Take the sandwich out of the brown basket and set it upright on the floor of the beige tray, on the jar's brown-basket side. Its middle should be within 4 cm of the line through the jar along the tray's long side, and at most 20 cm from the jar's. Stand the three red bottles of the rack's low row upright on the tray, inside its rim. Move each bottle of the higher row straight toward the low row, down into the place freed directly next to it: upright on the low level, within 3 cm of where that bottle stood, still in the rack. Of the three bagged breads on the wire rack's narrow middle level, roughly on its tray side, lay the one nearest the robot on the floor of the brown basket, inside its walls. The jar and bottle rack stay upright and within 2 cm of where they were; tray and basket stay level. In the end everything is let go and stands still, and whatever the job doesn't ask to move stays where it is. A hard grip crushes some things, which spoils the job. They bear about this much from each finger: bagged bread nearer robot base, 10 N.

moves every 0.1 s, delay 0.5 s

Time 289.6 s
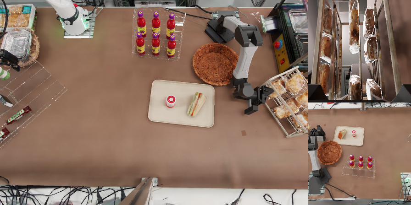C570 R659743352599505485495600503043

R489500494502504501500
R494489496499503501500
R497483495498503501500
R497476494496503501500
R499484496498502501500
R502491497500501501500
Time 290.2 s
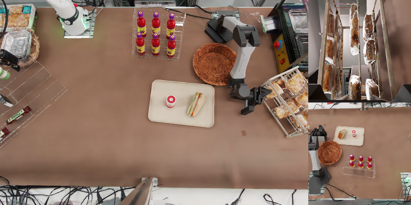C570 R654743350598505482495600502043

R501491497
R501490497
R500490497
R500490497
R500490497
R500490497
R500491497
R500491497
R500491496
R500492497
R500492497
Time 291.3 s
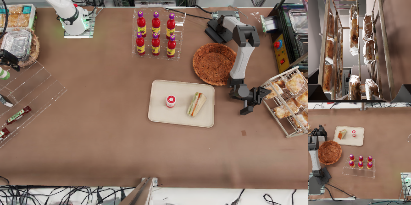C570 R654743350598505482495600503043

R500495498
R500497499
hold
hold
R500500499499500500479
